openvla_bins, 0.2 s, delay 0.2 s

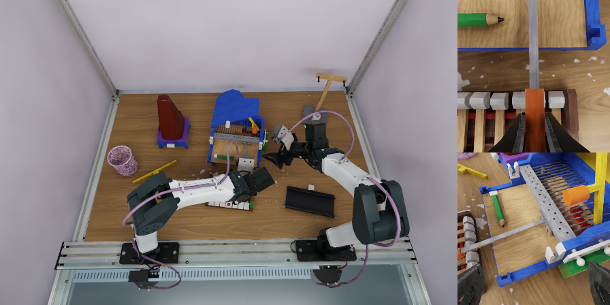R 152 -18 950, -77 -9 64, 46 -76 45, 80. L 52 102 962, 6 -10 99, 99 11 -5, 14. Camera 968, -1 -50 -87

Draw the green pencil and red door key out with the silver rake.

128 128 128 128 128 128 229 129 124 129 129 127 128 0
